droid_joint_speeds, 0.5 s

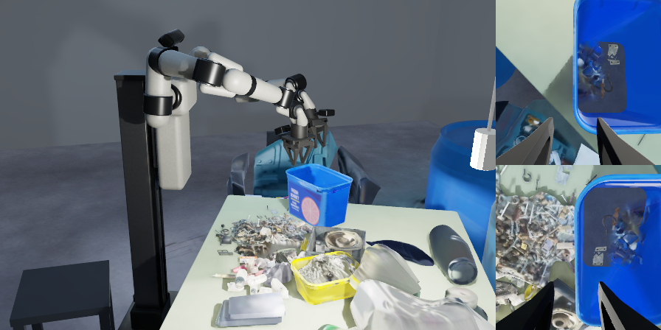R joints -87 41 -86 -95 1 4 -68, 440 -96 222, 0 1 -100, 75 66 1, 37. L joints -41 37 -32 -111 50 71 -15, 514 58 234, 33 -48 -82, -75 -65 8, 37. Camera 447 -1814 831, -10 93 -34, 99 10 0

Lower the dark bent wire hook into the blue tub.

done
